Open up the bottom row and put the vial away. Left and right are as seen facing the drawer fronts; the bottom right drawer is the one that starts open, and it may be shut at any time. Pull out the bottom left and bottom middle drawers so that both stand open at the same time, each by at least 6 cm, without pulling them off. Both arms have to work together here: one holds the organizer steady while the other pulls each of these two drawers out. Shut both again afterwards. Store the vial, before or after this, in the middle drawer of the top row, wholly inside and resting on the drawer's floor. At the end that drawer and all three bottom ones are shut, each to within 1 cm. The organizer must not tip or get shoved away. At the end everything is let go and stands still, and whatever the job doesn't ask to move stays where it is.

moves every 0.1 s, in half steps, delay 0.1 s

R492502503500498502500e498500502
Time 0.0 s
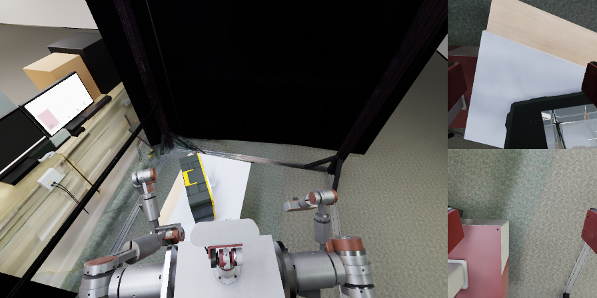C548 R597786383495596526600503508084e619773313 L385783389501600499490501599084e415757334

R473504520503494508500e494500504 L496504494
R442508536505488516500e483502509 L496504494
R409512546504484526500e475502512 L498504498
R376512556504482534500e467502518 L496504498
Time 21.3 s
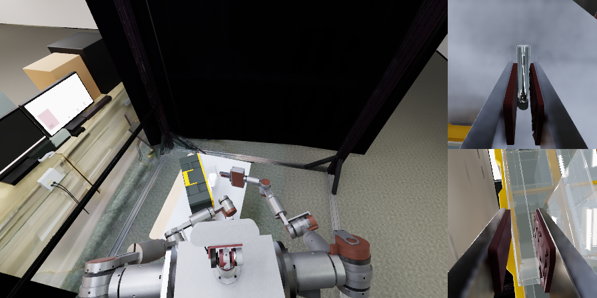C548 R487776444405509531505599486015e584761343 L501835395509599510533506406008e430752338

L467348602526488508500e474458556
L454286623538484508500e463438574
L444256615544480507500e455426579
L436246592546480507500e455416579
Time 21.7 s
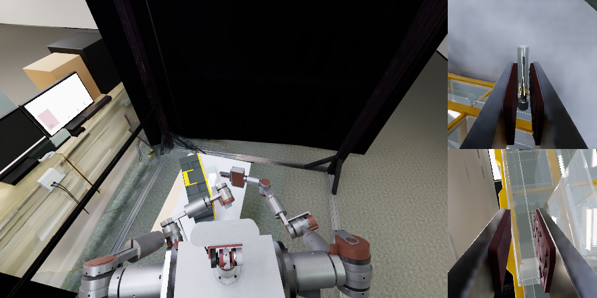C548 R487776444405509531505599486015e584761343 L492793418501594534544530415008e424741349

L438264560542482505500e460416568
L450316531534486502500e469430550
L467386514522490501500e480454531
L486458505508496501500e493482512
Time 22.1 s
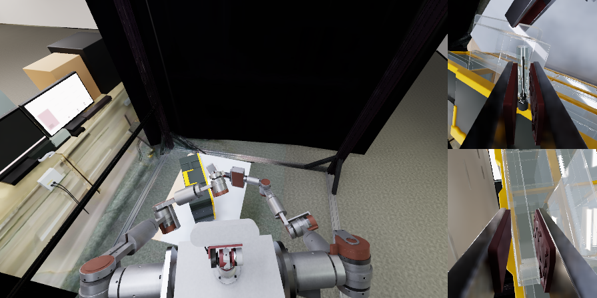C548 R487776444405509531505599486015e584761343 L482753426494582556551551431008e417728360

L498490502
hold
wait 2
L497506508498502502500e500496502
L494516528490504503500e502488506
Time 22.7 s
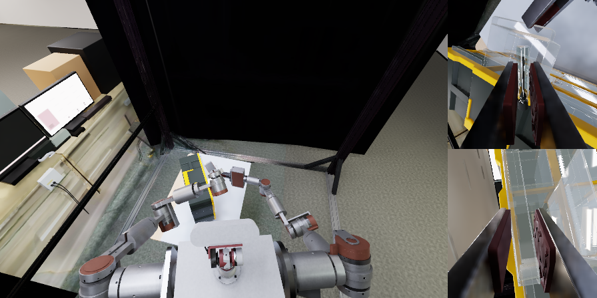C548 R487776444405509531505599486015e584761343 L481753426493582556551551431008e416726362

L489528549480508503500e503478510
L484536563474512498500e501470514
L482542565470514492500e499466514
L484546561471514488500e503462514
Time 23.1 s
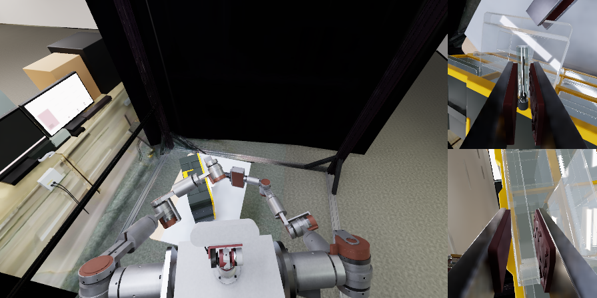C548 R487776444405509531505599486015e584761343 L477762439498592540544536418008e417721364

L489542549473512482500e503464514
L496534538477510478500e503466512
L500524528483508481500e503472508
L501512516491504489500e506482504
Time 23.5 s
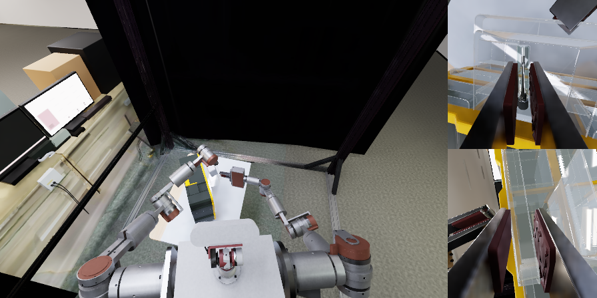C548 R487776444405509531505599486015e584761343 L476770447514596523541516410008e417715366

L502502506e502492502
hold
hold
hold
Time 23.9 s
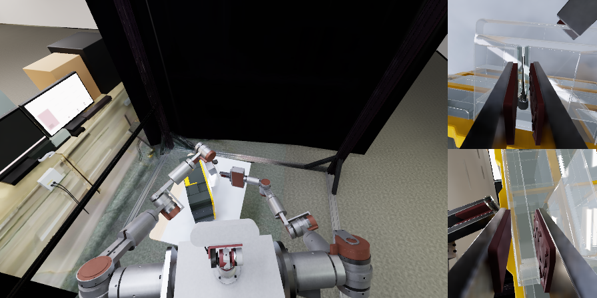C548 R487776444405509531505599486015e584761343 L476770448515596522541514410008e417713367

hold
L500512498
L498524498
L496528498
L494524498e482504503
L496524500e482498505
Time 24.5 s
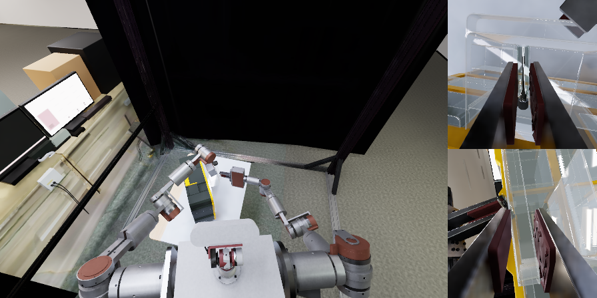C548 R487776444405509531505599486015e584761343 L475775448516596522540514409008e417715366

L498524502
L500528500
L500528498
L500528498
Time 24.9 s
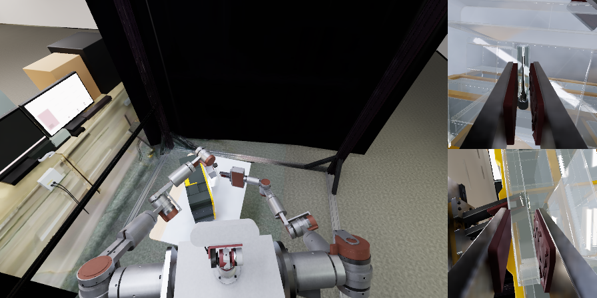C548 R487776444405509531505599486015e584761343 L475780448516596522540514410008e415716366

L500528500e494502500
L500528500e492502501
L498526500
L498520500
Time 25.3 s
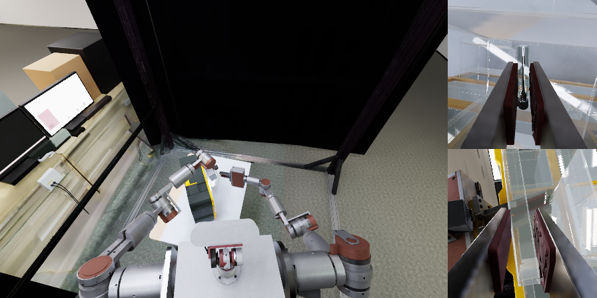C548 R487776444405509531505599486015e584761343 L476785448516596522540514409008e415717366

L498516500
L500514500
L500516500
L500510500
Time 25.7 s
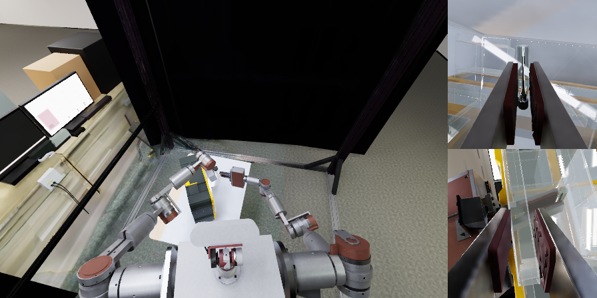C548 R487776444405509531505599486015e584761343 L475789448516596522541514410008e415718366

hold
L500500500500500500514
L500500500500500500513
hold
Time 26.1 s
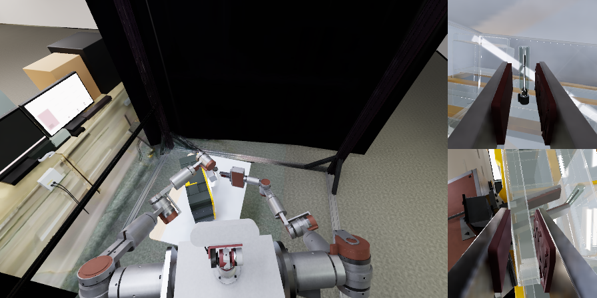C548 R487776444405509531505599486015e584761343 L475789448516596522541514410021e415718365

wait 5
L500488500
L500476500
L500482500
L500484500
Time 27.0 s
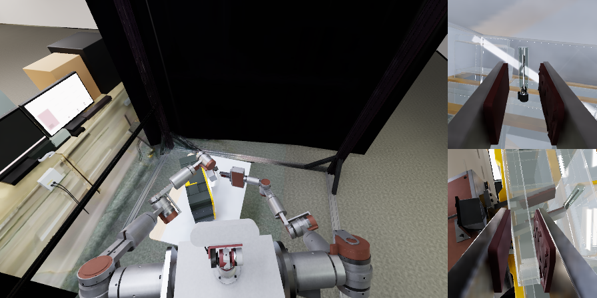C548 R487776444405509531505599486015e584761343 L475787448516596522540514410021e415717366

L500476500
L500482500
L500484500
L500476500
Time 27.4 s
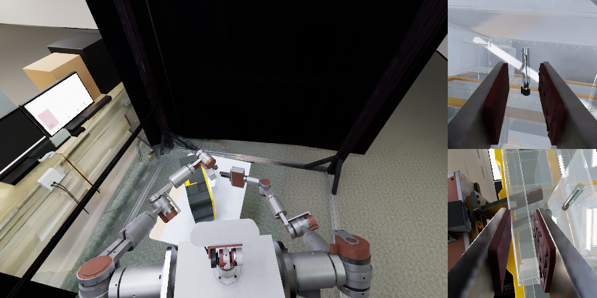C548 R487776444405509531505599486015e584761343 L475783448515596522540514409021e414716366

L500484500
L500484500
L500476500
L500484500
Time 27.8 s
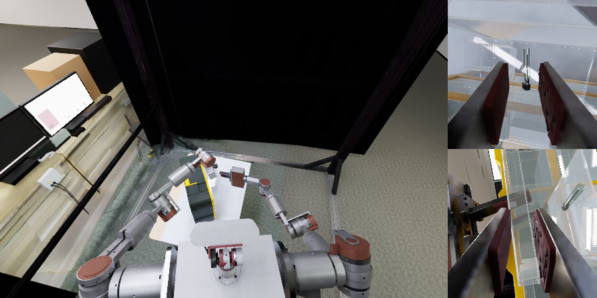C548 R487776444405509531505599486015e584761343 L475779448515596522540514409021e414714367

L500484500
L498476500
L500482502
L500484500500500498536
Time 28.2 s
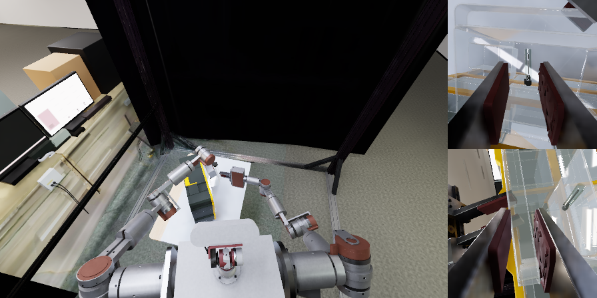C548 R487776444405509531505599486015e584761343 L475775448515596522540514409021e414713368

L500476500500500498536
L498484500500498500518
L500482500
L500476500
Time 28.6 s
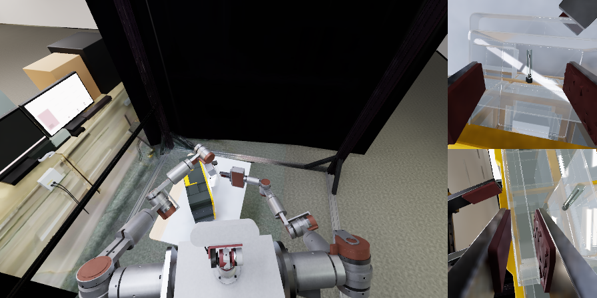C548 R487776444405509531505599486015e584761343 L475771448516596522540514409056e413711368

L500482500
L500496500
hold
hold
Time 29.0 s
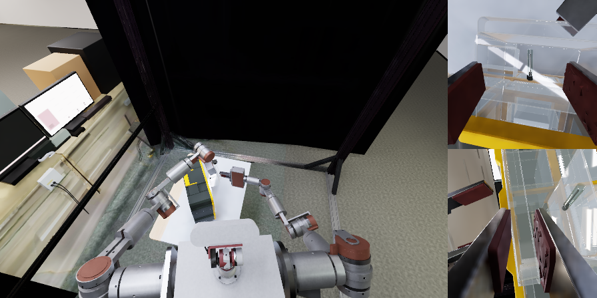C548 R487776444405509531505599486015e584761343 L475769448516596522540514409056e412711368

hold
L498490498500500494495
L496482498501500490495
R490498497 L490482495501498490493
R478500493 L488484493503498488493
R474500492 L485488491503500488493
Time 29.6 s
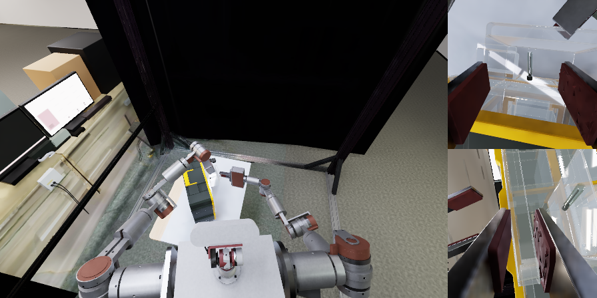C548 R486776444406509531505599486015e583761343 L474764447524594524541513410047e407713368

R474500492 L483490491501500490493
R474500492 L483490489501500488493e452516493
R474500492 L483492487503500488493e450520491
R475500490 L479494487503498490493
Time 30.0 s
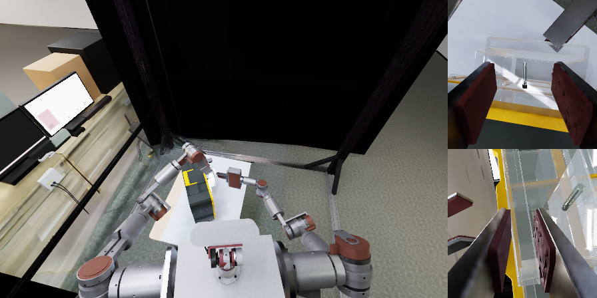C548 R481776443406510532505599486015e580761342 L470762445531592525542510410037e398718366

R475500490 L479496487501498488493
R476500492 L479496487501500488493
R474500492 L479498487503500490493
R475500490 L479500485503500490493
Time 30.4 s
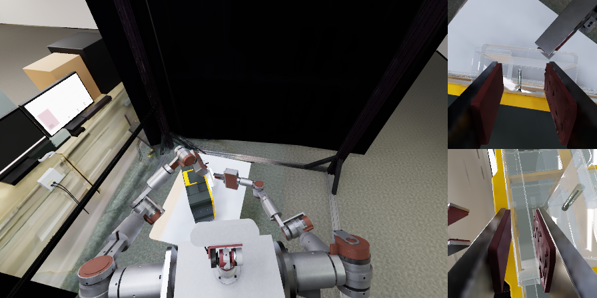C548 R475776441406510532505599486015e577761341 L467761442539588526543508410026e389724363

R475500490 L479502485501500488493
R474500492 L479504485501500488493
R473500490 L479504485503500488493
R478500493 L481506487503500490493
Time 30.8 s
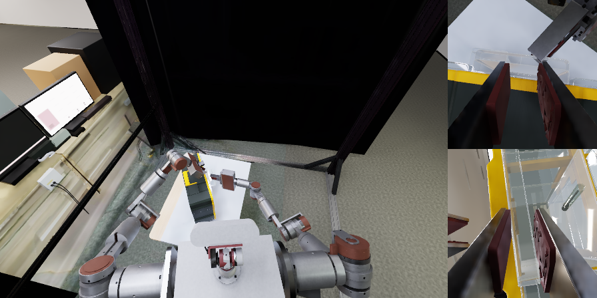C548 R470776439406510532505599486015e574760341 L463761438547584528544505410016e382730358

R484498495 L481508487501500490493
R486500495 L483508489503500488495
R486500495 L483508489503500488495
R492500497 L485512489501500488495
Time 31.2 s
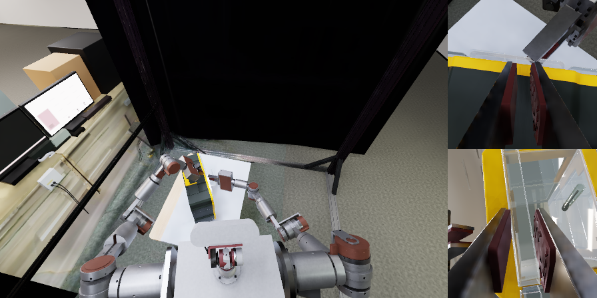C548 R467776438406510532505599486015e573760340 L459762436554579529544503410005e376736353

L486512493503500488495
R498500500502500500537 L490514493503500488500
R500500500502500500537 L492514495501500490500
R508500501500500500520e516504503 L494512498
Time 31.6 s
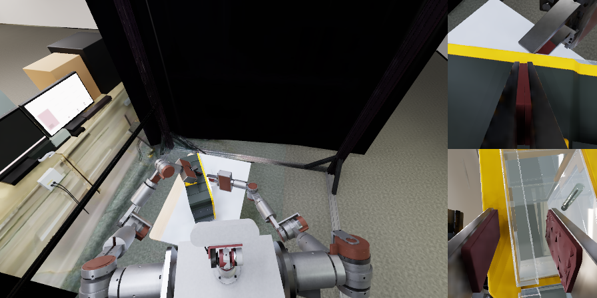C548 R467776438406510532505599486051e573760340 L457765434560574530544500410000e373740348

R516498503 L496508498500500498506
R520502503 L498506498
R518500503 L498506498
R512500503 L498504500
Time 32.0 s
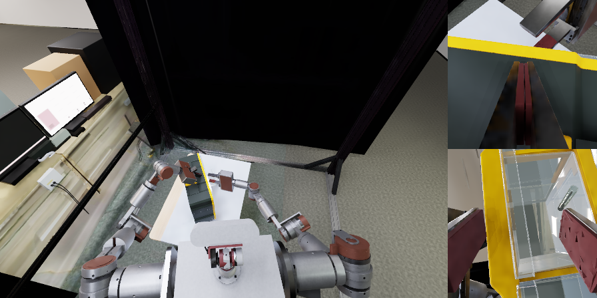C548 R470776438406510531506599486052e575761340 L457766434561574530545499410000e372742347

R510500503 L498504500
R512500501 L498504500
R512500503 L498504500
R512502503502500500511
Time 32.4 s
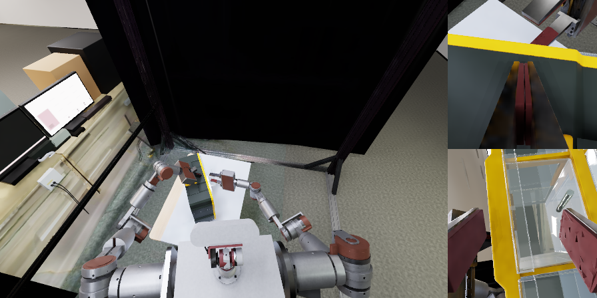C548 R472776439406510531506599486052e577761340 L456767434561573530544499410000e372742346

R510502501502500500511
R510502501
R508504501
R506502500
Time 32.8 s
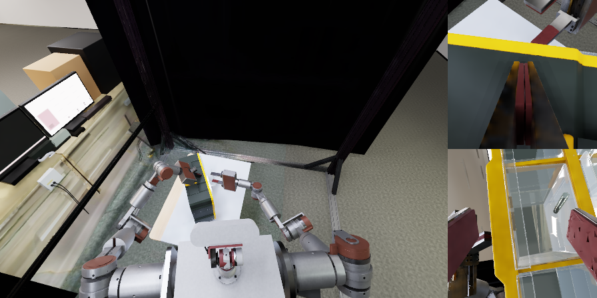C548 R474777439406510532505599486063e578762340 L456767434561573530544499410000e372742346

R506502498
R506502500
R506502500
R506502500
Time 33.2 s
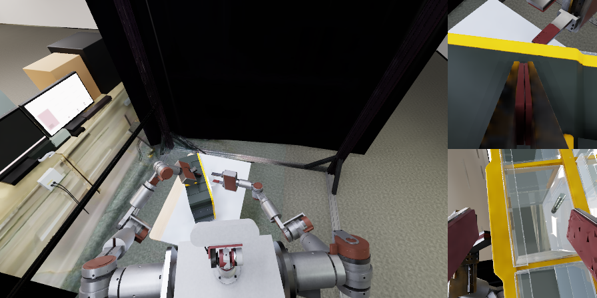C548 R475777439406510532506599486063e579762340 L456767434561573530544500410000e372742346

R504502500
R504502500
R504502500
R506502500
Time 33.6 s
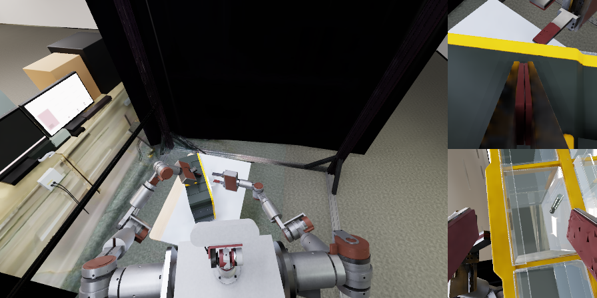C548 R476778439406510532505599486063e580762340 L456767434561573530544500410000e372742346

R506502500
R504500500
R504500500
R504502500
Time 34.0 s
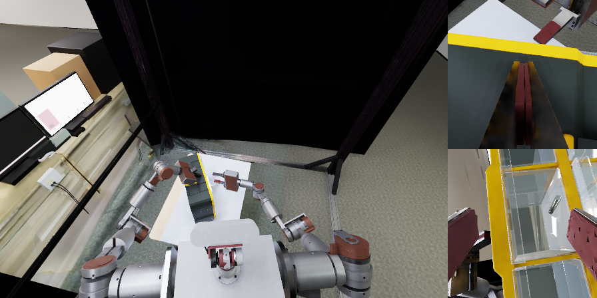C548 R477778439406510532505599486063e580762340 L456767434561573530544500410000e372742346

R504502500
R504502500
hold
hold
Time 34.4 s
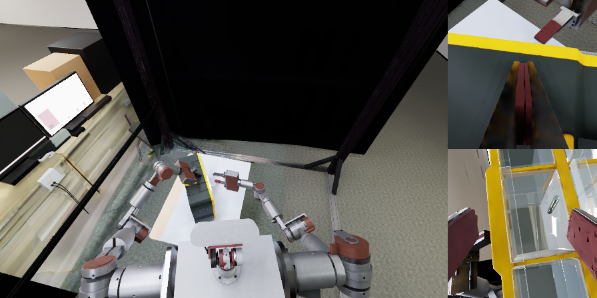C548 R478778439406510532505599486063e580763340 L456767434561573530544500410000e372742346

hold
hold
hold
L498504500
L500504500
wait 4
R500522506496508500500e491504489
R499586518490524495500e466512466
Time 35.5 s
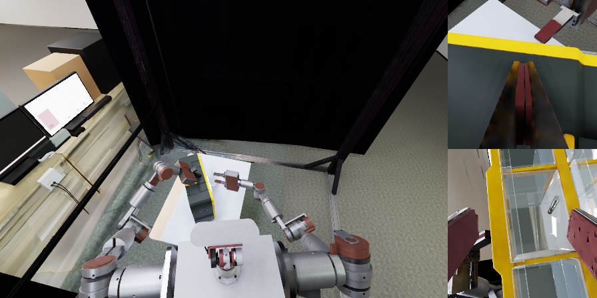C548 R479779440406509534505599485063e578763337 L456767434561573530544500410000e372743346

R499660514481538487500e442518440
R501700488473544480500e433518428
R497700456473536478500e437512428
R495638452479520485500e457506453
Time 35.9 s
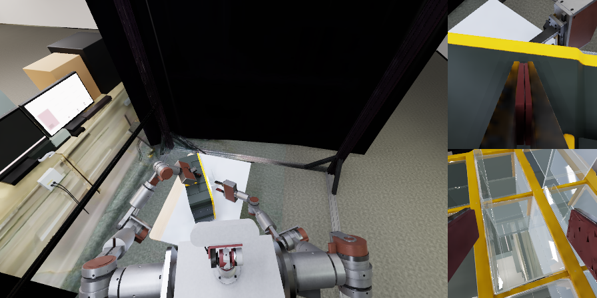C548 R479818438422529556512594468063e569766327 L456767434561573530544500410000e372743346

R498554476490508493500e483502481
R498508494
hold
hold
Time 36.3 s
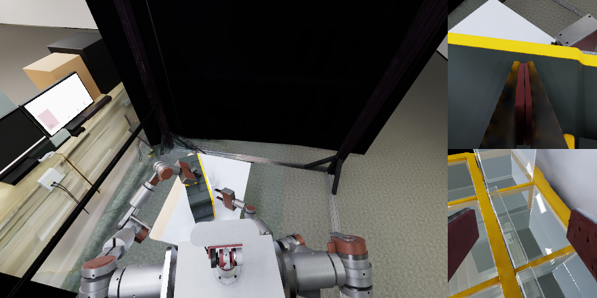C548 R479825435425533557513592464063e565766323 L456767434561573530544500410000e372743346

hold
R490502503500500500495
R482504507500500500495
R479504509498498502494
R480504507498498502494
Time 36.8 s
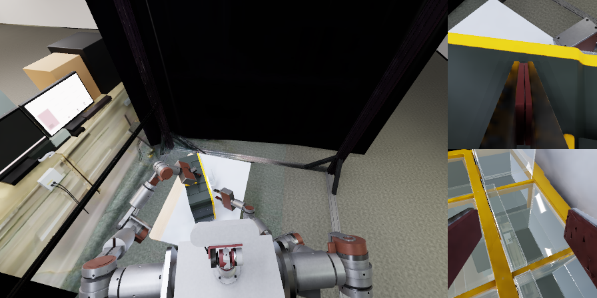C548 R476826436425534556514592463056e562764326 L456767434561573530544500410000e372743346

R478502507
R478504507
R484500503
R486498499
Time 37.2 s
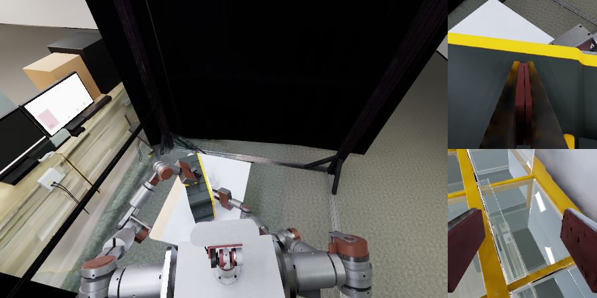C548 R471827437424533556514592463053e559760330 L456767434561573530544500410000e372743346

R486500497
R486500497
R486498497
R486498495
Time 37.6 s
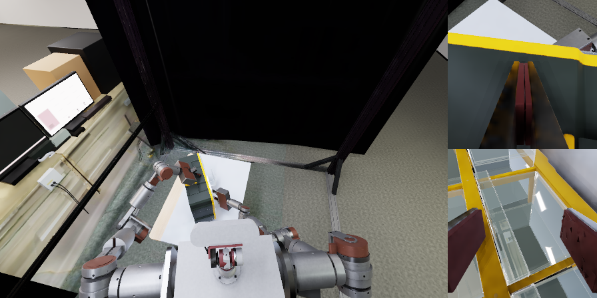C548 R469827436424533556513592463053e557759331 L456767434561573530544500410000e372743346

R492500497
hold
R500500500500500500495
R500500500500500500495
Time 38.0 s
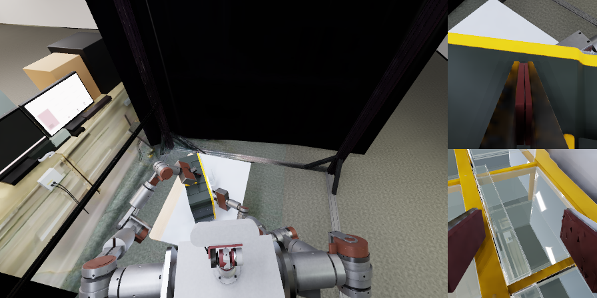C548 R468827436424533556513592463050e556758331 L456767434561573530544500410000e372743346

R500498500500500500494
R500500500500500500494
R500500500500500500494
R500500500500500500494
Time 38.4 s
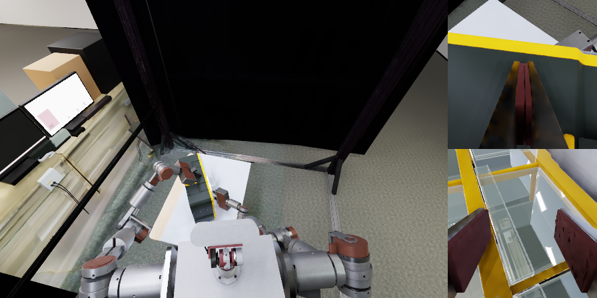C548 R468827436424533556513592463042e556758331 L456767434561573530544500410000e372743346

R500500500500500500494
R500498502500500500494
R500502500500500500494
R500500498500500500494
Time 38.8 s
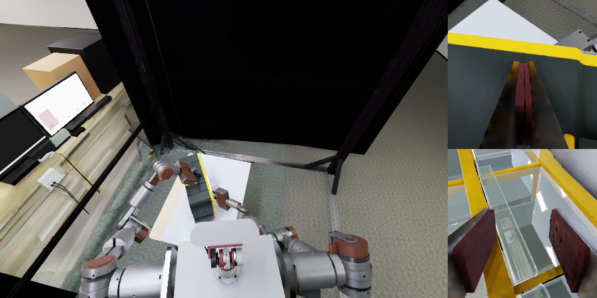C548 R467826436424533556513592464035e556758331 L456767434561573530544500410000e372743346

R500500500500500500494
R500502500500500500494
R500500500498500500494
R500502498500500500494
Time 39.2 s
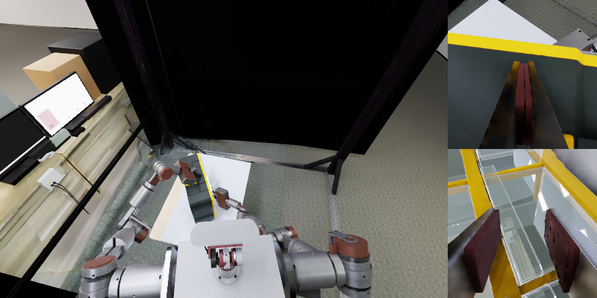C548 R467825437424532556512592463028e556758331 L456767434561573530544500410000e372743346

R500502498500500498494
R500500500498500500494
R500502498500498500494
R500504498500500500494
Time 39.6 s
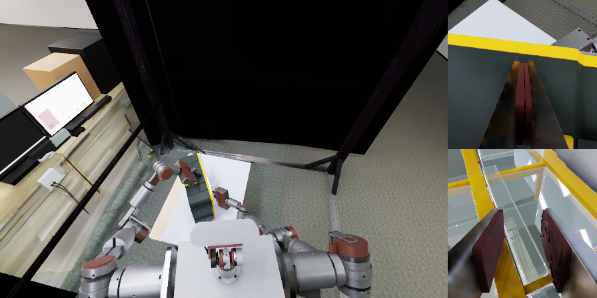C548 R467825437424532556512592463024e556758331 L456767434561573530544500410000e372743346

R500504498500500498494
R500502498500500498494
R500504498500500498494
R500504498500500500507
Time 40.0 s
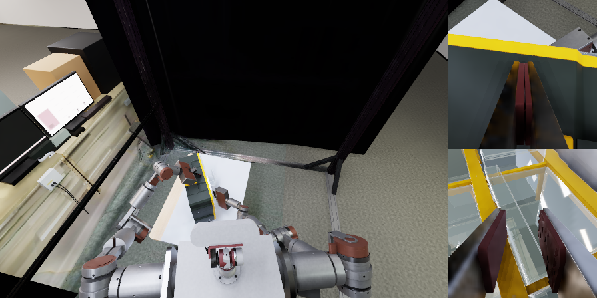C548 R467824437424532556512592464022e556758331 L456767434561573530544500410000e372743346

R502504498
R504504498
R506504498
R508504499
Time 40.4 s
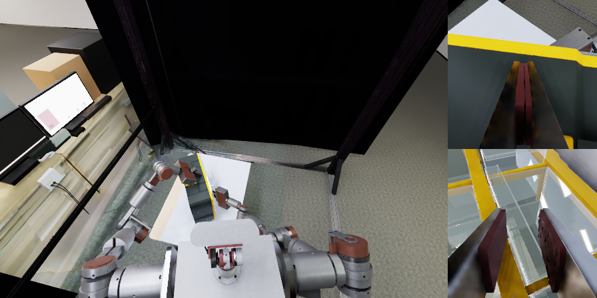C548 R467824437424532556512593464022e556758331 L456767434561573530544500410000e372743346

R508506499
R506504500
R506504500
R510504501
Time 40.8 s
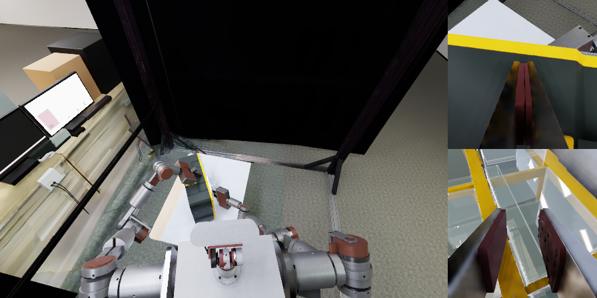C548 R469824437424532556512593464021e558759331 L456767434561573530544500410000e372743346

R514504501
R520504503
R524504506
R526506506
